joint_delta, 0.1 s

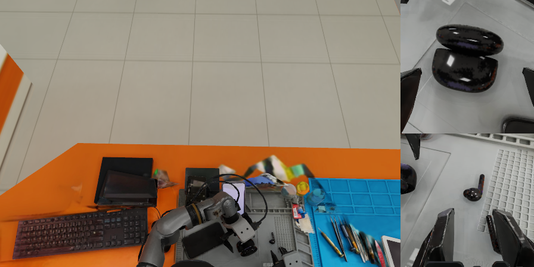R joints 44 -19 -37 -39 22 27 49, 154 -251 32, 78 26 -57, 31 -95 -1, 32. L joints -81 3 -75 37 -27 4 -80, 181 -136 39, -56 -39 -73, -58 81 1, 82. Camera 30 -11 1066, 47 2 -88, 3 -100 -1

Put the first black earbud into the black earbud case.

R501500501501502498499499 L482486490517496491496500
